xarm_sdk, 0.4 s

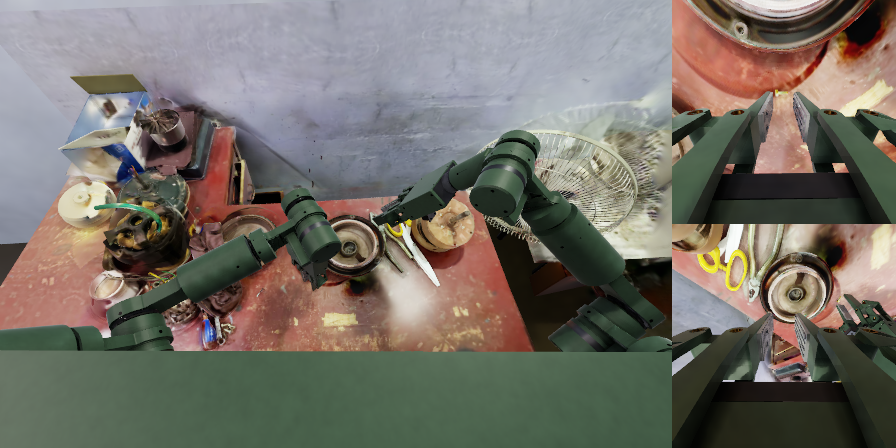R 528 -113 188, 26 41 -87, -80 59 4, 27. L 429 62 29, 0 0 -100, -71 -71 0, 25. Base. Head 0 58. Camera 115 -3 811, 53 0 -85, 0 -100 0
right.set_servo_cartesian([528.5, -113.1, 188.2, 177.7, 29.1, -127.5])
right.set_gripper_position(273)
left.set_servo_cartesian([428.8, 61.9, 28.8, 179.9, 0.2, -45.1])
left.set_gripper_position(253)
base.move(0.0, 0.0, 0.0)
head.move(0.0, 57.9)

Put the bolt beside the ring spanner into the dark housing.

right.set_servo_cartesian([528.6, -113.1, 188.2, 177.7, 29.2, -127.5])
right.set_gripper_position(286)
left.set_servo_cartesian([433.9, 62.8, 29.9, 180.3, 0.0, -83.9])
left.set_gripper_position(252)
head.move(0.0, 57.8)
